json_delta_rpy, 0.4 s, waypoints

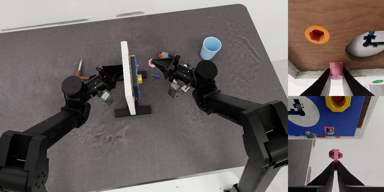R 493 -90 169, 58 81 0, 0 0 100, 4. L 486 29 159, 47 -88 2, 6 1 -100, 18. Camera 149 -6 747, 35 -4 -94, -14 -99 -1

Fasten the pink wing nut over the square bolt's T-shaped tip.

{"right": {"position": {"x": 1.6, "y": 35.9, "z": -10.2}, "rotation": {"roll": 0.0, "pitch": -4.0, "yaw": 4.4}, "grip": 0.00}, "left": {"position": {"x": 0.0, "y": 1.1, "z": 0.7}, "rotation": {"roll": 0.0, "pitch": 0.2, "yaw": 0.1}, "grip": 0.00}}
